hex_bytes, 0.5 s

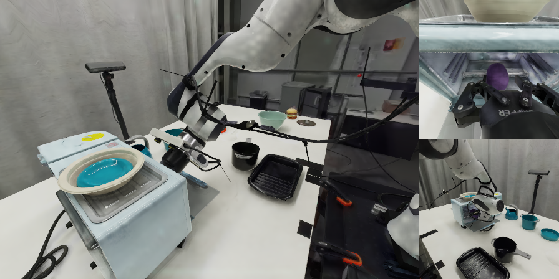R -194 358 352, -59 45 -68, -76 -1 65, 80. Camera 443, -1 45 89, 100 3 0

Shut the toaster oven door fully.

7F17C74A78127D8809186
